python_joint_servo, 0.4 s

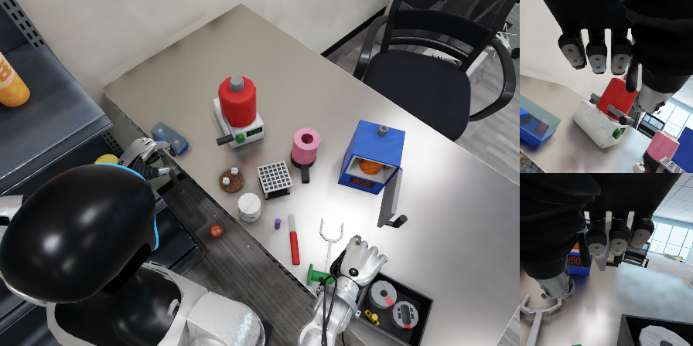R joints 24 -25 -26 -34 -60 4 17, 206 -322 92, 39 12 -91, -86 41 -31, 32, tips 10 -80 138, 11 -128 136, 15 -88 86, 26 -92 78, 38 -100 70. L joints -17 86 -35 -40 -11 16 46, 288 101 138, 32 -79 -52, 91 12 39, 19, tips 7 87 129, 6 123 129, 11 95 81, 26 99 78, 41 102 69. Camera 1 -184 781, 43 13 -89, 28 -96 0
right.servo_j([0.412, -0.436, -0.459, -0.591, -1.040, 0.068, 0.292])
right.gripper.move(0.032)
right.move_thumb(0.010, -0.080, 0.138)
right.move_index(0.011, -0.128, 0.136)
right.move_middle(0.015, -0.088, 0.086)
right.move_ring(0.026, -0.092, 0.078)
right.move_little(0.038, -0.100, 0.070)
left.servo_j([-0.296, 1.501, -0.619, -0.692, -0.192, 0.278, 0.809])
left.gripper.move(0.019)
left.move_thumb(0.007, 0.087, 0.129)
left.move_index(0.006, 0.123, 0.129)
left.move_middle(0.011, 0.095, 0.081)
left.move_ring(0.026, 0.099, 0.078)
left.move_little(0.041, 0.102, 0.069)

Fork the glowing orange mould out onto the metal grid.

right.servo_j([0.645, -0.333, -0.381, -0.433, -1.303, -0.146, -0.394])
right.gripper.move(0.036)
right.move_thumb(0.011, -0.081, 0.138)
left.gripper.move(0.021)
left.move_thumb(0.007, 0.088, 0.129)
left.move_index(0.006, 0.122, 0.129)
